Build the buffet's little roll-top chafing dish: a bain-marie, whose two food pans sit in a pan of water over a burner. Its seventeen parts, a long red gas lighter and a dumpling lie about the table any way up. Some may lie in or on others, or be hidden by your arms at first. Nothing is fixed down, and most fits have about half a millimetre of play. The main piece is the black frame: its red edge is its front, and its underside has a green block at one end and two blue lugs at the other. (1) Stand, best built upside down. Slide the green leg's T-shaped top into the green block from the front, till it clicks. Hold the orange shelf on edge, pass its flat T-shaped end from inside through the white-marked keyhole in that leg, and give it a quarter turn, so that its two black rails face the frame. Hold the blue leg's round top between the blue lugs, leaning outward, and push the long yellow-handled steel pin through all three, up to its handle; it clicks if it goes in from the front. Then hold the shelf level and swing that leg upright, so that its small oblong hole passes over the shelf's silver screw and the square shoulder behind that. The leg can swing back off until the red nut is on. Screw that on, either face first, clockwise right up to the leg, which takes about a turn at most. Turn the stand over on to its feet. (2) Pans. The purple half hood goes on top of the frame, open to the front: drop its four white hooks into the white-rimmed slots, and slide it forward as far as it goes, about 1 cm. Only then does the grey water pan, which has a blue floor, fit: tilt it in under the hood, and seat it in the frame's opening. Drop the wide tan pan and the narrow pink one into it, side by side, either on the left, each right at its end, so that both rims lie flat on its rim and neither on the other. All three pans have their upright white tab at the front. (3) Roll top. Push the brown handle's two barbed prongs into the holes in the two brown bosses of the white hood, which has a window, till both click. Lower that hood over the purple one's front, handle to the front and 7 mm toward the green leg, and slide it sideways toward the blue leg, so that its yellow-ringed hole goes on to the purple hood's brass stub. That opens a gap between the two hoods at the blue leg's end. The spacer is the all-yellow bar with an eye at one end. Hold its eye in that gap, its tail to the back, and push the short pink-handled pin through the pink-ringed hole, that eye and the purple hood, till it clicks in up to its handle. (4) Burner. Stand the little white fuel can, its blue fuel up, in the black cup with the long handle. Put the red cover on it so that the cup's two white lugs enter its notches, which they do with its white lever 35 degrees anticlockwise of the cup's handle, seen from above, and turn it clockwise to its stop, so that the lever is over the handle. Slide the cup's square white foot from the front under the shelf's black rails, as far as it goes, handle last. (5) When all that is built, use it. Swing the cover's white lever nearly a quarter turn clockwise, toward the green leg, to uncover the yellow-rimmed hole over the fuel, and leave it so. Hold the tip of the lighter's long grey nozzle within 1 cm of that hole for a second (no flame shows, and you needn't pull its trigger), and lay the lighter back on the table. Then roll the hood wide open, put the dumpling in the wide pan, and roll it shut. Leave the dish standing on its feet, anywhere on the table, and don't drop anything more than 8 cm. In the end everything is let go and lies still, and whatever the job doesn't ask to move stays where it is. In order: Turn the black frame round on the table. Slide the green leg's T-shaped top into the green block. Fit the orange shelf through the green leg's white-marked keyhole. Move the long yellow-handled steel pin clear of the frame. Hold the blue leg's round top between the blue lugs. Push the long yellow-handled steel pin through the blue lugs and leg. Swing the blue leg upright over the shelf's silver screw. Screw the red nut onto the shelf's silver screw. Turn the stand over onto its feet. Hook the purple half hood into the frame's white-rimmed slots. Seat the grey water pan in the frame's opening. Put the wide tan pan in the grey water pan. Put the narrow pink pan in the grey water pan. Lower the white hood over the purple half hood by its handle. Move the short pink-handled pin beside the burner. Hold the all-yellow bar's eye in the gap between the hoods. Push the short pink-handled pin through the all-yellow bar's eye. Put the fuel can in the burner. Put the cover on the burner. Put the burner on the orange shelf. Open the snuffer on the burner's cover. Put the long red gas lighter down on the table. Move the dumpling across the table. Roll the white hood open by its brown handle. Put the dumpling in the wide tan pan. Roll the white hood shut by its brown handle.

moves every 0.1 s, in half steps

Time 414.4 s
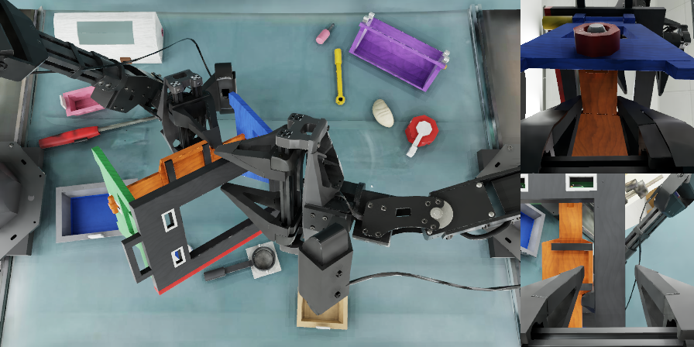C576 R486619280406525525494421561043 L486645292556452433496417556029

R502500501
hold
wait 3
R502500501500500500460
R502500501500500500460
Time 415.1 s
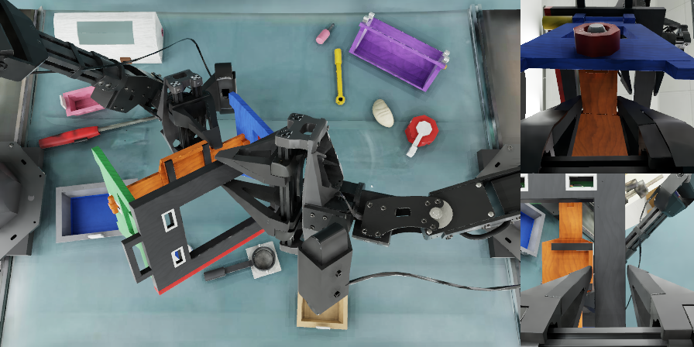C576 R486620280406525525494421561030 L486645292556452433496417556029

R502500501500500500471
R502500501500500500475
R502500501500500500475
R500498500502500501475
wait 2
